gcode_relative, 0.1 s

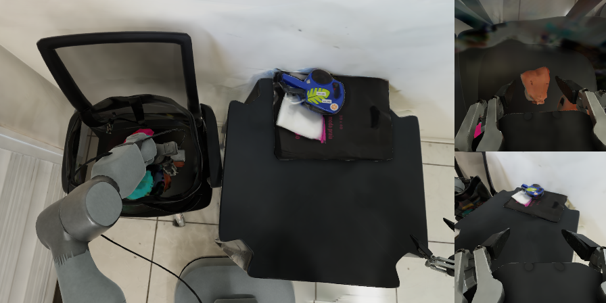R 303 -443 207, 74 34 -58, 40 -92 -2, 100. L 535 256 -201, 6 -21 -98, -99 -14 -3, 78. Camera 345 87 894, 21 -3 -98, 1 -100 3

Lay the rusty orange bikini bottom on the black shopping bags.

T2 G91 G1 X-0.4 Y-1.6 Z-0.1 A0.0 B0.0 C0.0 S72.3
